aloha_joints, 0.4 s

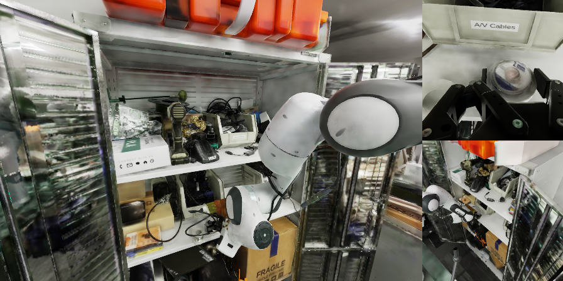R joints 19 52 -8 -98 -157 150 -9, 741 130 32, 87 -3 -50, -3 -100 0, 63. Camera 162 450 545, 86 -46 -21, -47 -88 0
[0.336, 0.899, -0.136, -1.706, -2.739, 2.614, -0.160, 0.72]

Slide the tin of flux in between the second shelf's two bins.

[0.317, 0.906, -0.149, -1.713, -2.759, 2.605, -0.132, 0.27]
